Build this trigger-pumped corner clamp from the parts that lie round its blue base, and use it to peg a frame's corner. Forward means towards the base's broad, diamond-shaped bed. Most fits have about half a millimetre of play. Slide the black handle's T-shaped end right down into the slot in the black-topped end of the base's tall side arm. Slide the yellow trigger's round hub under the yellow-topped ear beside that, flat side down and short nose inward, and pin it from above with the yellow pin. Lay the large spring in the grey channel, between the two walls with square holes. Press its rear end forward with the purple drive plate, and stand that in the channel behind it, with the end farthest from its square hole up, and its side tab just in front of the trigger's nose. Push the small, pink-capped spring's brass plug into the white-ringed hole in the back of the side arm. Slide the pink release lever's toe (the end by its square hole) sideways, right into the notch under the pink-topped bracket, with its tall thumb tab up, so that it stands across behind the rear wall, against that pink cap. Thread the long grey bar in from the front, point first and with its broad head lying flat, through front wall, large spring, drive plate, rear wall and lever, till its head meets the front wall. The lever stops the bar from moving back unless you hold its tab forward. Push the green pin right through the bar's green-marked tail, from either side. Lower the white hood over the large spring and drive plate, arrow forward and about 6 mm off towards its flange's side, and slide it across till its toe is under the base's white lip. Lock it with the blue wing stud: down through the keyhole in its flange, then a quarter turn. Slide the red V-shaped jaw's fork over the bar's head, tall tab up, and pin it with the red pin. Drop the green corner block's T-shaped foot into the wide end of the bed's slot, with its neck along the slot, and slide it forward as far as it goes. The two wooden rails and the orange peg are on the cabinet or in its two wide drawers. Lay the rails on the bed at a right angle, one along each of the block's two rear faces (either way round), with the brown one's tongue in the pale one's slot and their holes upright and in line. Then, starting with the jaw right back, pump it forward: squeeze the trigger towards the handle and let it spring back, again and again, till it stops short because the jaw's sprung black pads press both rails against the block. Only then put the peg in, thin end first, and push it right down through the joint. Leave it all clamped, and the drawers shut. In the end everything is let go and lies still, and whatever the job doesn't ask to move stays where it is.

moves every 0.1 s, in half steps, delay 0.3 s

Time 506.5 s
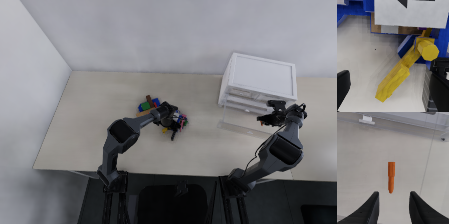C562 R627721344502597525600501491032 L492741347497600503593504462088

L538538464492502496485
L532538466492502498494
L530536466492502498485
L534538464492504498485
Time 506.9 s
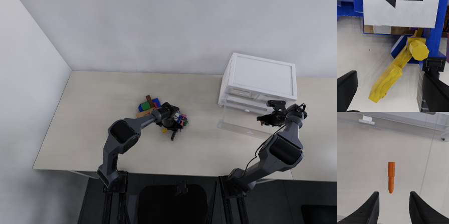C562 R627721344502597525600501491032 L494741346498600504592503462068

L534538464492504498479
L532536466492502498486
L526536469492502500482
L521536471490502501488
